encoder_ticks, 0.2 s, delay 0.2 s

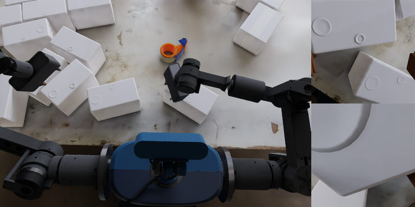R joints 11 94 -73 -82 -81 -33, 360 -29 141, 8 18 -98, -93 -33 -14, 68. L joints -48 25 -98 75 -113 99, 331 418 329, 35 2 -94, 67 -70 24, 68. Camera -36 35 1100, 33 0 -94, 2 -100 1
2174,3117,1214,1119,1126,1678,68,1507,2329,934,2905,760,3174,68

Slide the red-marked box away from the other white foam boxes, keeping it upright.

2171,3100,1223,1112,1110,1713,68,1539,2349,941,2909,772,3153,68
